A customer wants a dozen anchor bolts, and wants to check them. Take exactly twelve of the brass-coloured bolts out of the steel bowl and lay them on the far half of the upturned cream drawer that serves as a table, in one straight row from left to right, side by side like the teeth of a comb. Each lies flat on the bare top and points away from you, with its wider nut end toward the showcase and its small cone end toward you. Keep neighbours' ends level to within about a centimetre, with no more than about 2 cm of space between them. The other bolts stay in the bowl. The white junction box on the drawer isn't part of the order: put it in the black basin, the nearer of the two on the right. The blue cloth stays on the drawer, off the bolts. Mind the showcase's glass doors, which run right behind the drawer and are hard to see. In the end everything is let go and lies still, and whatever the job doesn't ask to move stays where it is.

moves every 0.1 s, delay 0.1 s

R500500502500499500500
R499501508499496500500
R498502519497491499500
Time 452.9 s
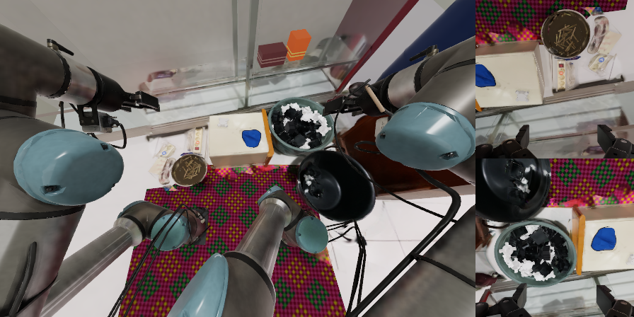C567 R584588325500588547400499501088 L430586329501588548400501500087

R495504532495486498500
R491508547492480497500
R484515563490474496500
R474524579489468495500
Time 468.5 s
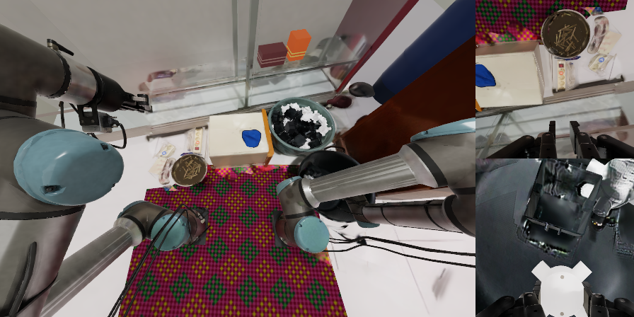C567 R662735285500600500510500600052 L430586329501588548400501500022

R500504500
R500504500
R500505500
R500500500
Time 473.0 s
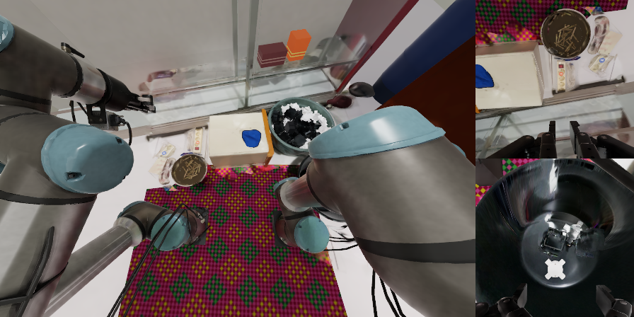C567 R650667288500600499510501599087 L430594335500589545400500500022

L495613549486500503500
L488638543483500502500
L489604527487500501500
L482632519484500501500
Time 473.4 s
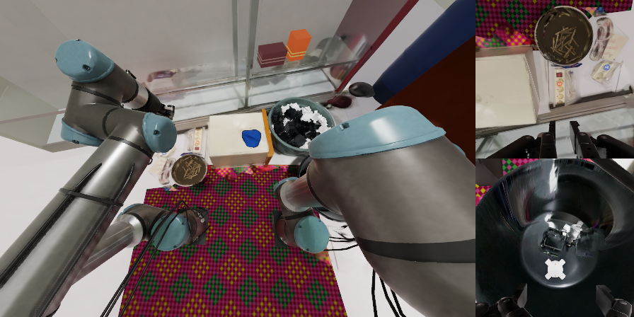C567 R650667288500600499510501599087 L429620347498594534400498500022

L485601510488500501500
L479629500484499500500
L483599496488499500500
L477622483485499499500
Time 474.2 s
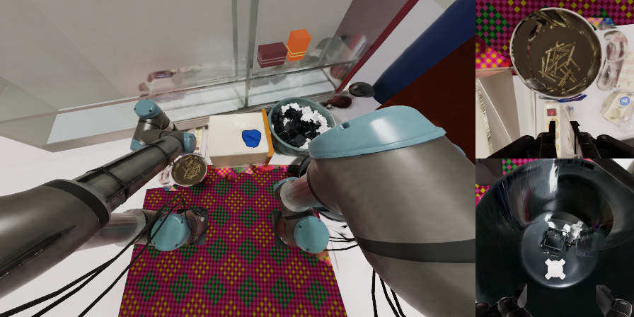C567 R650667288500600499510500599087 L420677346498599511400498500022

L484576462490499498500
L489553471493500498500
L493532481496500499500
L497517490
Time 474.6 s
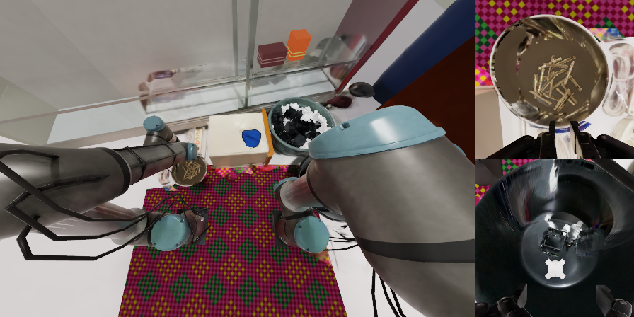C567 R650667288500600499510500599087 L416697336499600501400499499022

L499508495
L499504498
L500502499
hold
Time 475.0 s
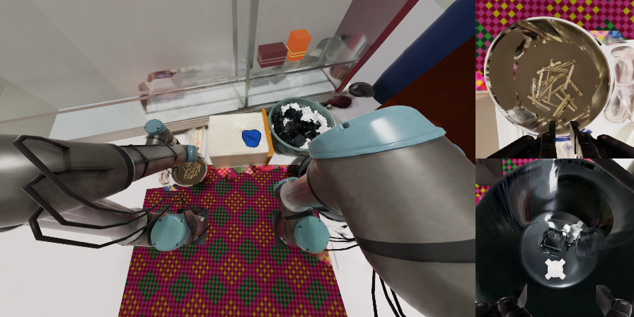C567 R650667288500600499510501599087 L415699335499600501400500499022

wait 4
L498503499500497500500
L494514497499490500500
L488530493499480499500
L482546488498469499500
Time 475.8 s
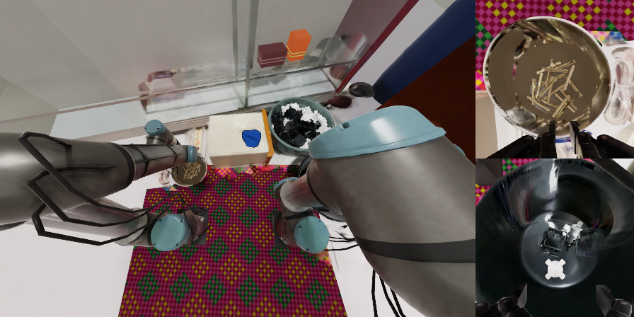C567 R650667288500600499510501599087 L415700335500600500400500497022

L477560481498460499500
L474567475497455499500
L474567471497453499500
L477561471497457499500
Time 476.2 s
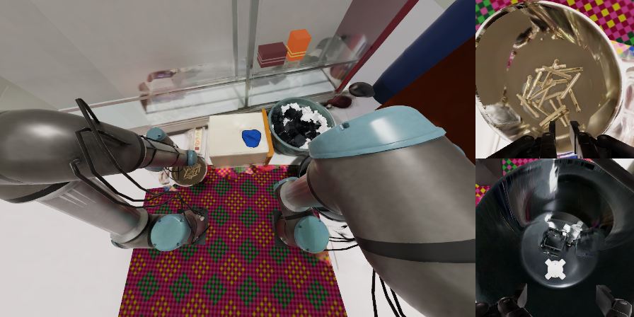C567 R650667288500600499510501599087 L410713331501600499405500468022

L482547475498466499500
L488532482499477500500
L493519489499486500500
L496510494500493500500
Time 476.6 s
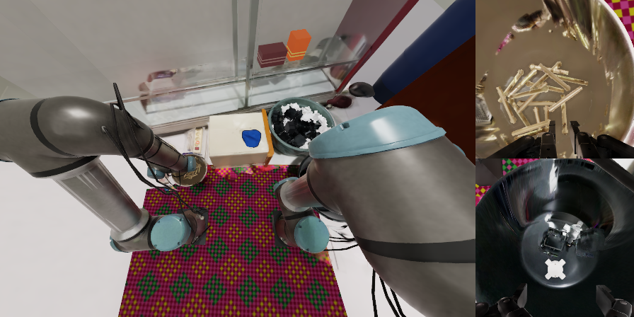C567 R650667288500600499510501599087 L405725325502600497419500441022

L498505497500496500500
L499502499
hold
hold
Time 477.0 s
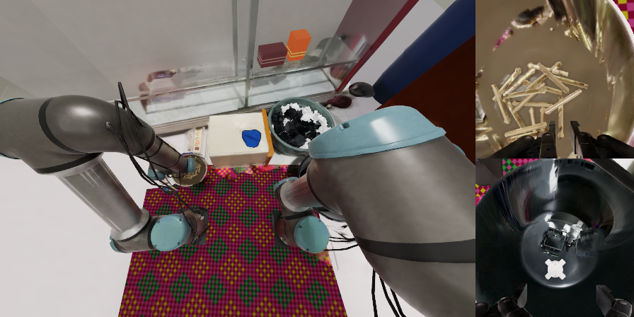C567 R650667288500600499510501599087 L404727324502600497422500437022

hold
hold
L501505500501501501492
L501511500502501502492
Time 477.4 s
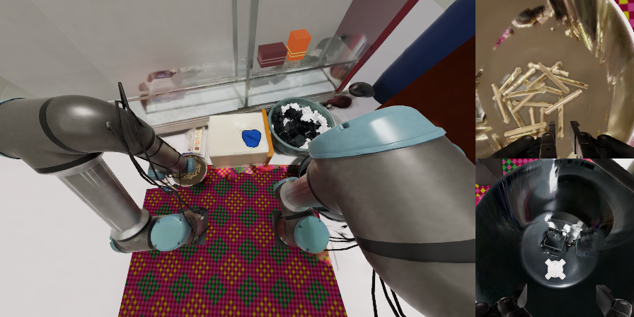C567 R650667288500600499510501599087 L404727324502600497423500437022

L501514500502501502492
L501516500
L501515500
L501513500
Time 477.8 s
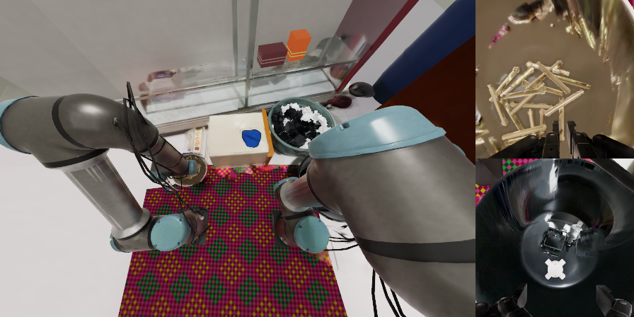C567 R650667288500600499510501599087 L405730324501600499422500437014

L501511500
L500509500
L500507501
L500506501
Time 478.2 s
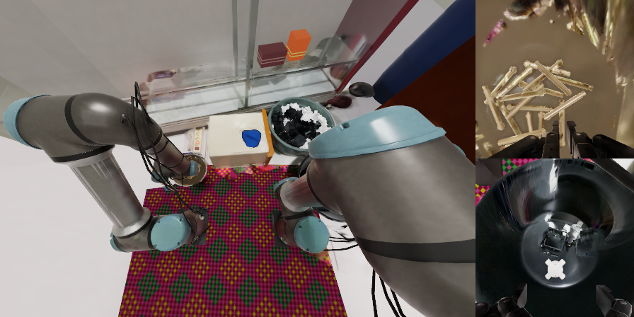C567 R650667288500600499510501599087 L405733324500600499422500437014

L500506501
L500505501
L500505501
L500505501
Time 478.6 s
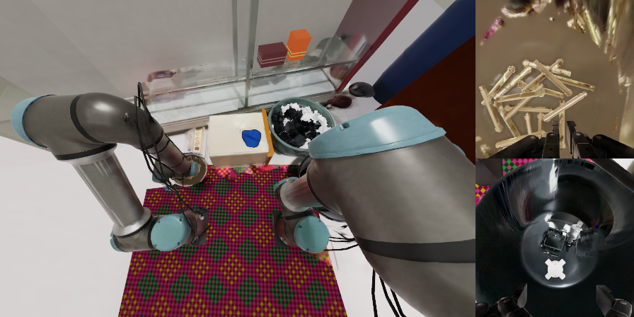C567 R650667288500600499510501599087 L405734324500600499422500437014

L500505501
L500504501
L500503501500501500486
L500502501500501500486
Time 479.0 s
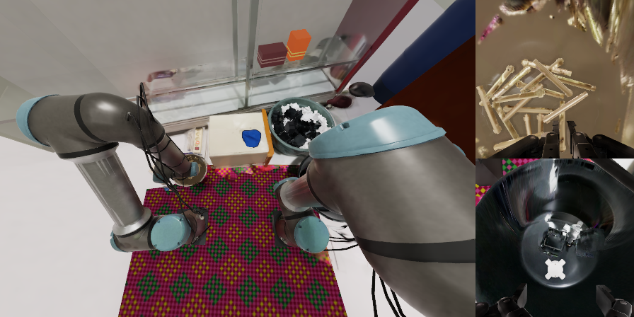C567 R650667288500600499510501599087 L405735324500600499422500437014

L500501501500501500486
hold
L500500501500500500493
L500500501500500500493
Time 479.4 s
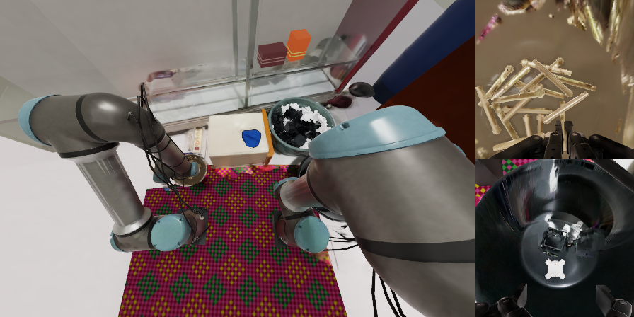C567 R650667288500600499510501599087 L405736324500600499422500438007

L500495500500500500493
L500490500
L500476500
L500464500
L502446501500508500493
L503433501500517499493
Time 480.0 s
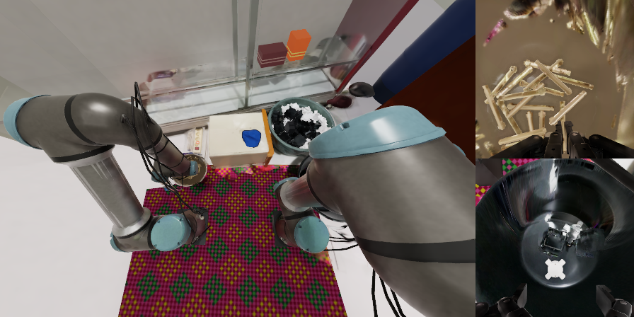C567 R650667288500600499510501599087 L405731324500600499422500438007

L514426507500524499493
L524424512500530499493
L534426517500532499493
L542428522500534499493
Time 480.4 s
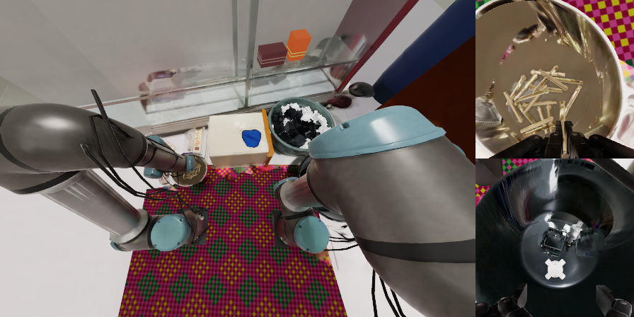C567 R650667288500600499510501599087 L407714326501600499412500452007

L546430524500534498493
L549431526500535498493
L550431526500531498493
L551431527501527499493
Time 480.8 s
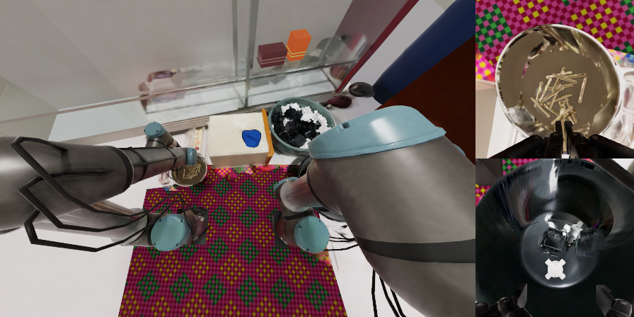C567 R650667288500600499510501599087 L418698332502600498402501479007

L551431527501519499493
L552431527501512500493
L546438524500507500493
L541445521500503500493
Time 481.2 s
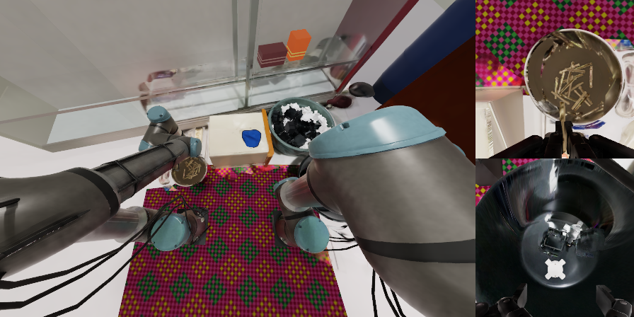C567 R650667288500600499510501599087 L430682338502600498400502497007

L531458516
L523469512
L515480507
L509488504
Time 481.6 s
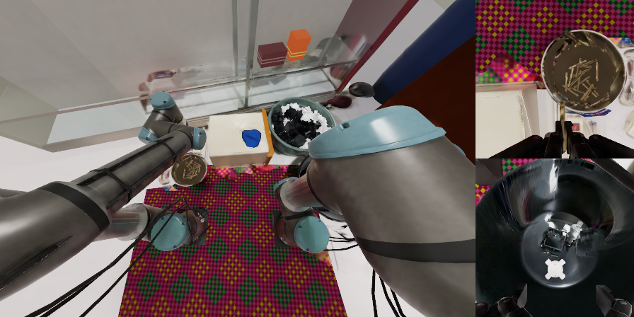C567 R650667288500600499510501599087 L438671343502600498400502498007

L505493502
L503496501
L501498500
L501498500
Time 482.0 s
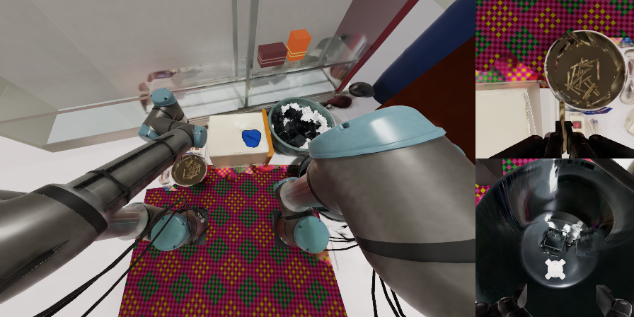C567 R650667288500600499510501599087 L440669343502600498400502498007

hold
hold
L504500505
L517499520
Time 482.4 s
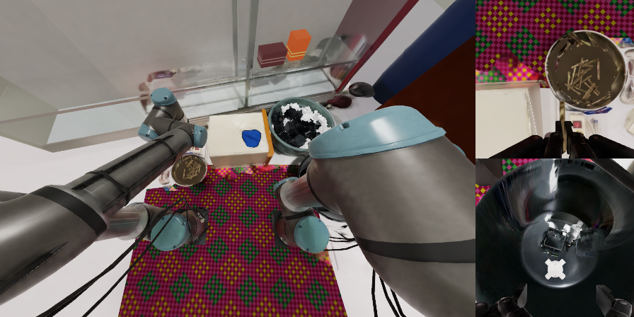C567 R650667288500600499510501599087 L440668343502600498400502498007

L538497542
L564498566
L592500587
L580501573
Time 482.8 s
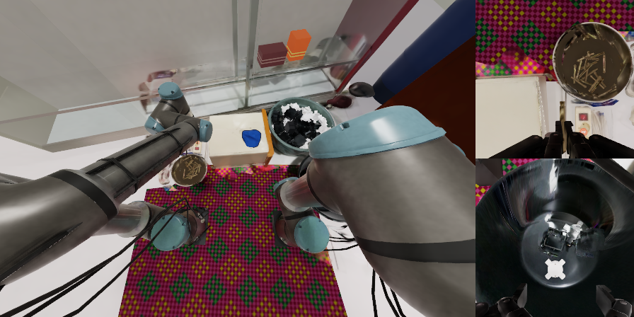C567 R650667288500600499510501599087 L448667352502600498400502498007

L600507580
L620514582
L600513565
L620520566
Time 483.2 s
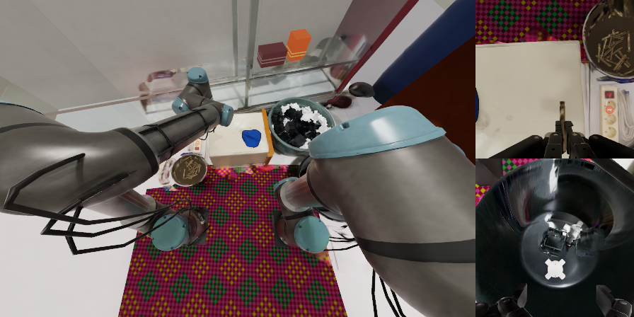C567 R650667288500600499510501599087 L471668372502600498400502498007

L590517545
L608524546
L619530542
L597526532
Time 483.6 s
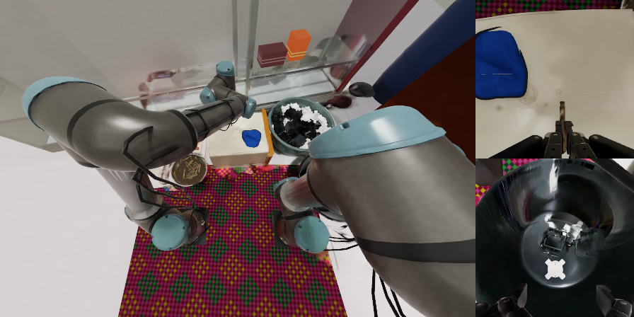C567 R650667288500600499510501599087 L497672385502600498400502498007

L601530528
L592529520
L577526515
L554520509
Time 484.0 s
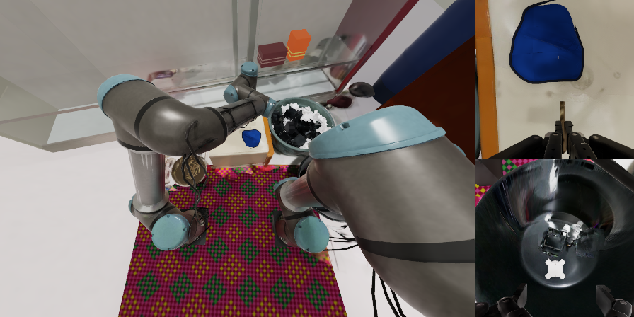C567 R650667288500600499510501599087 L521678392502600498400502498007

L533513505
L517508502
L508505501
L503504500
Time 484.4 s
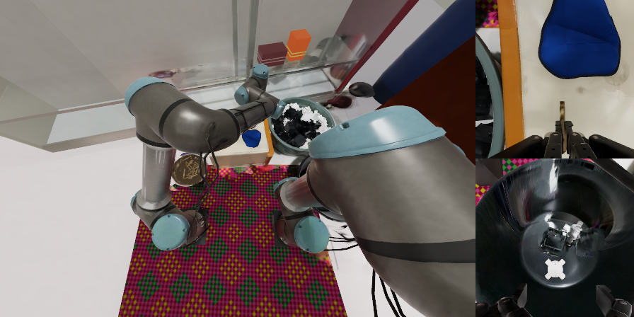C567 R650667288500600499510501599087 L532681394502600498400502498007

L501503500
L500503500
L500502500
hold
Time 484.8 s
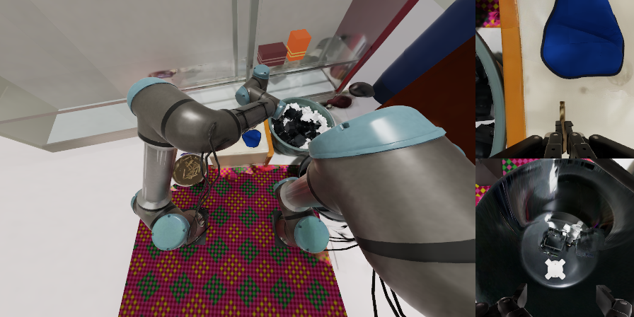C567 R650667288500600499510501599087 L532682394502600498400502498007

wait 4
L499500500
L499501500
L499502500
L499503499
L499504499
L499505499
L499504499
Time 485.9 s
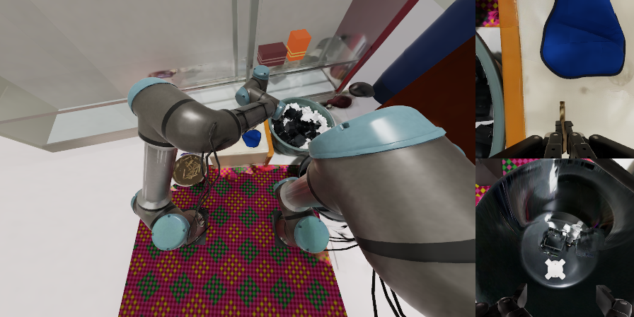C567 R650667288500600499510501599087 L532683394502600498400502498007

L499505500
L499505500
L499505500
L499505500
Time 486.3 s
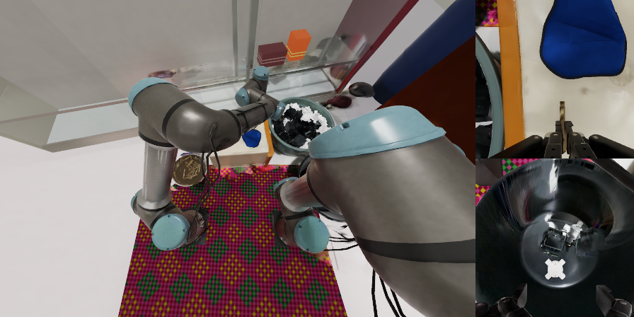C567 R650667288500600499510501599087 L532684394502600498400502498007

L499505500
L499505499
L499505499
L500505499
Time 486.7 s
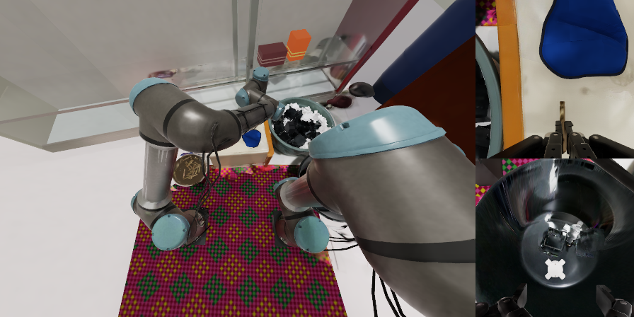C567 R650667288500600499510501599087 L532685394502600498400502498007

L500505500
L500505500
L500505500
L500505500
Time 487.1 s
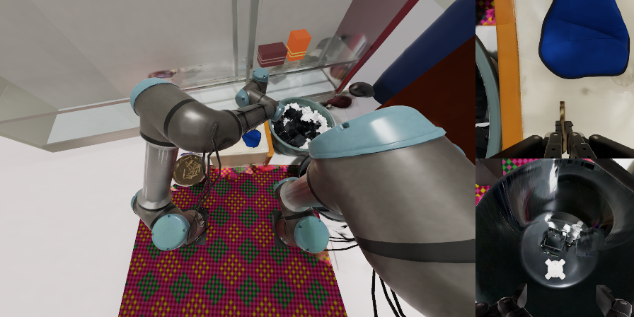C567 R650667288500600499510501599087 L532686394502600498400502498007

L500505499
L499506499
L500500500
hold
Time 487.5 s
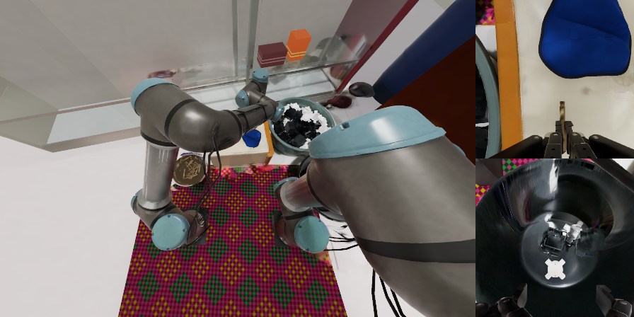C567 R650667288500600499510501599087 L532686394502600499400502498007

hold
L500498500
L500498500
L500498500500500500514
hold
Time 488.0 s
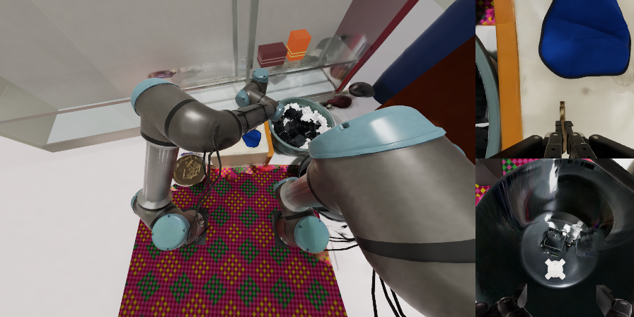C567 R650667288500600499510501599087 L532686394502600498400502498007

hold
hold
L500495500
L500492500500500500490
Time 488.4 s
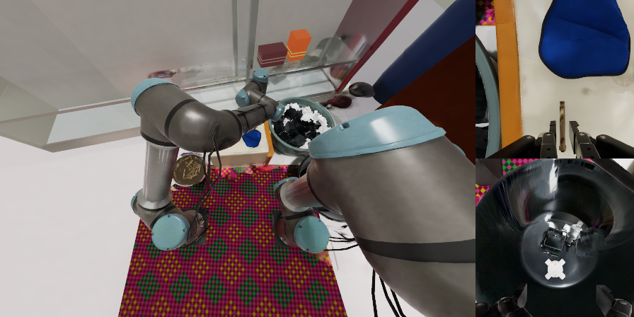C567 R650667288500600499510501599087 L532686394502600498400502498020

L499481501500492500504
L498472501501484501500
L489457501501476502500
L480446501502471502507
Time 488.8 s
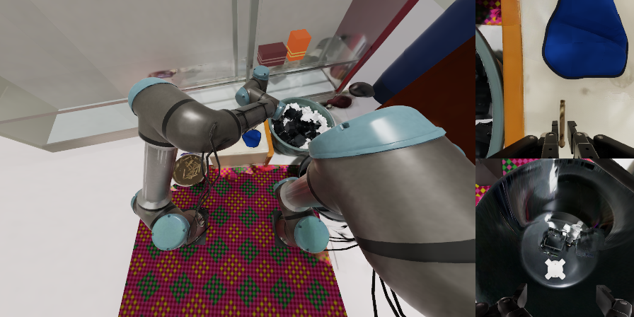C567 R650667288500600499510501599087 L532682394502600498400502493016

L470439501501472502505
L461436501501476502500
L460441501501483501500
L462447501501489501500
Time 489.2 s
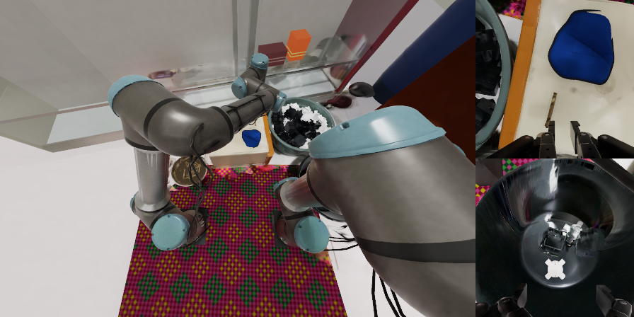C567 R650667288500600499510501599087 L526669394500600500404500471023

L469459501501494501500
L476469501
L485480501
L491488500
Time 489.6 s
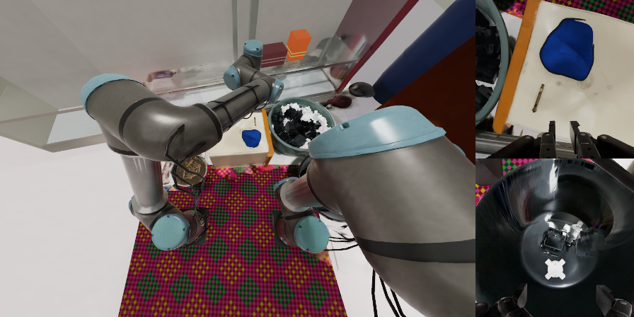C567 R650667288500600499510501599087 L518657395500600500407500464022

L495493500
L497497500
L498498500
hold
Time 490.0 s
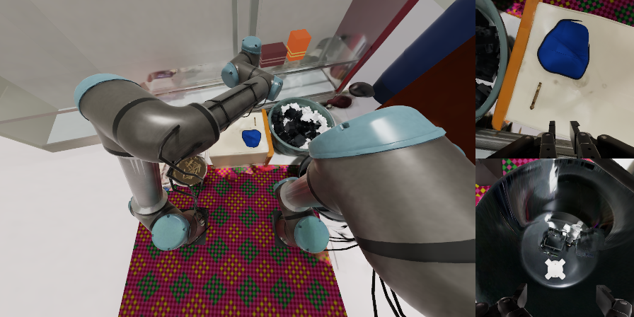C567 R650667288500600499510501599087 L517656394499600500407500464022

hold
hold
L495502500499499500500
L480508500499494500500
L458516499499486500500
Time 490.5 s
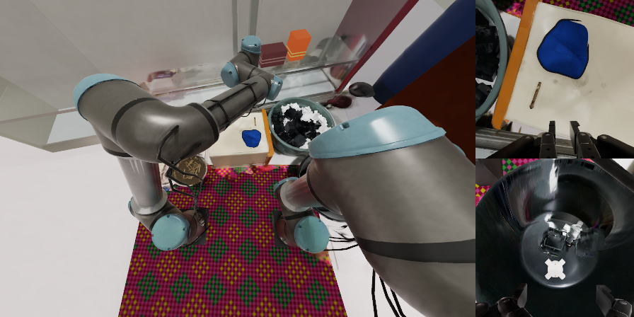C567 R650667288500600499510501599087 L516656395499600500407500464022

L431526495500476500500
L404536489500466500500
L378544478500458500500
L400537480500465500500
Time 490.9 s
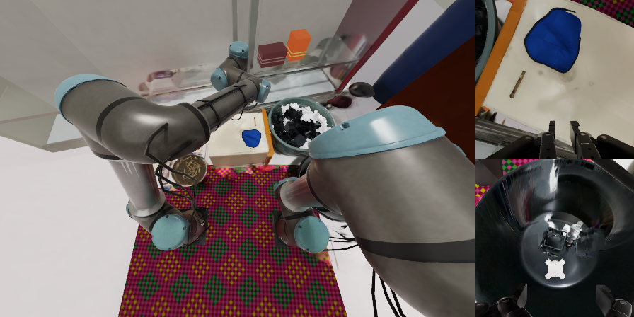C567 R650667288500600499510501599087 L498662393499600500416499445022

L386541468500460500500
L374546453500454500500
L398537459500463500500
L385542443501456500500
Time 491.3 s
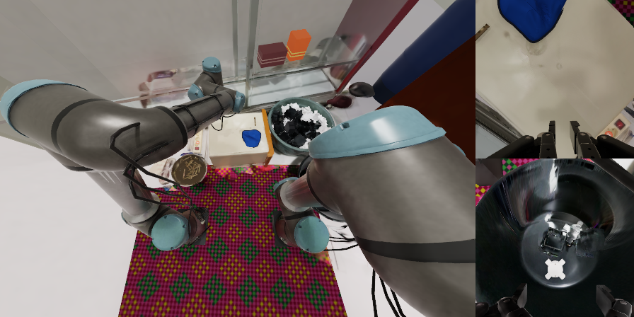C567 R650667288500600499510501599087 L473671387499600499436499423022

L416531455501468500500
L402537436501460500500
L393541417500454500500
L413534429500462500500
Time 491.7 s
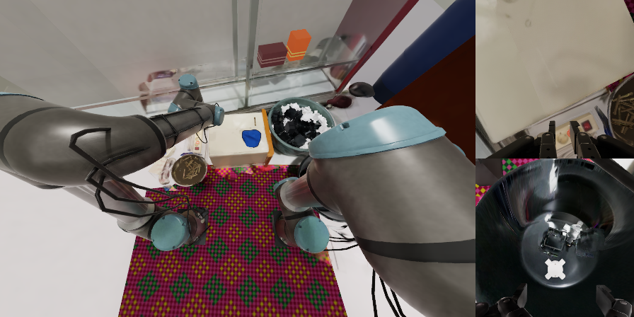C567 R650667288500600499510501599087 L449680374499600500464500407022

L408536412500457500500
L412536401500455500500
L432529419500464500500
L434529409500462500500
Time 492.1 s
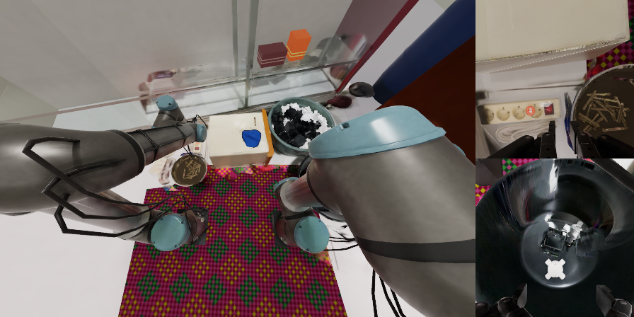C567 R650667288500600499510501599087 L426689354499600499499499400022

L441527407500462500500
L447525405500463500500
L456522412500467500500
L468517431500474500500
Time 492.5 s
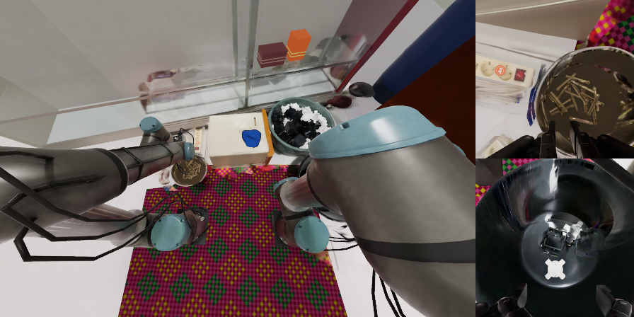C567 R650667288500600499510501599087 L411695332500600499529499404022

L480511454500483500500
L489506473500490500500
L495503487500495500500
L498501494
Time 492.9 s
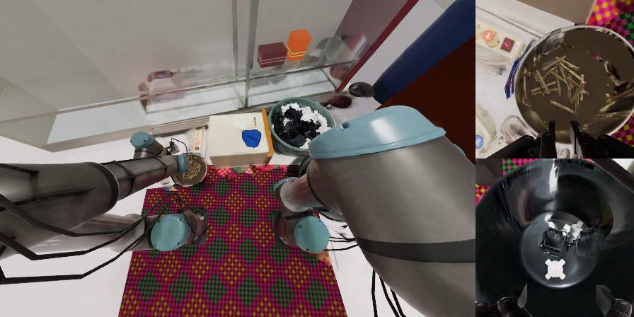C567 R650667288500600499510501599087 L405698319500600499545499411022

L499501498
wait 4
L500502500500498500500
L500505501500494500500
L500511502501488500500
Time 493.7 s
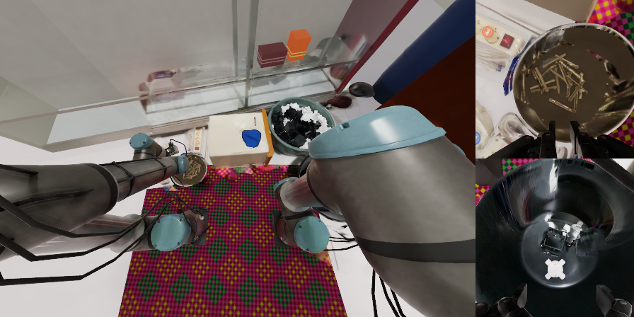C567 R650667288500600499510501599087 L404699318500600499547499412022

L500518503501481500500
L500524504501474500500
L500531504501468500500
L501536504500462500500
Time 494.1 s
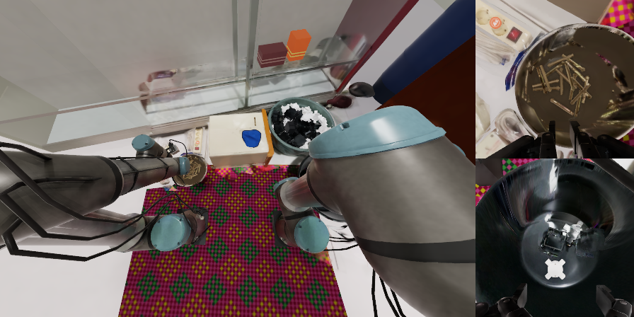C567 R650667288500600499510501599087 L404703319500600500559500419022

L501540503500458499500
L501542501501455499500
L501543500501454499500
L501543498501454499500
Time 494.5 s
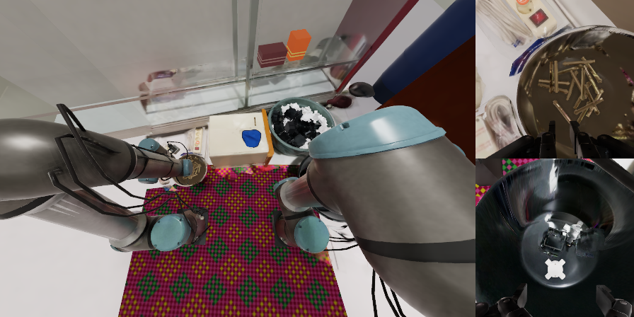C567 R650667288500600499510501599087 L405713320500600500585500448022

L501541496501456499500
L501537495500459500500
L501533494500464500500
L501527494500470500500
